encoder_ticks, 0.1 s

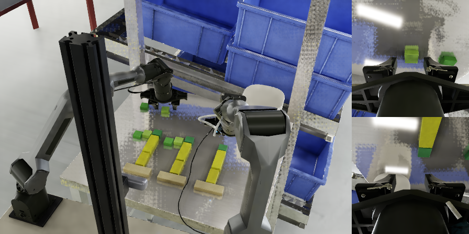R joints 25 90 -54 -39 27 53, 380 -178 86, 58 1 -82, -6 100 -2, 53. L joints -26 135 -118 16 58 -48, 514 101 27, 38 8 -92, -26 97 -2, 54. Camera -555 -334 887, 74 27 -62, 34 -94 -1
2330,3070,1429,1600,2357,2651,53,1747,3587,707,2231,2713,1502,54

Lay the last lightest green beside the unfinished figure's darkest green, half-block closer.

2217,3038,1393,1833,2426,2255,54,1746,3596,710,2238,2714,1501,54
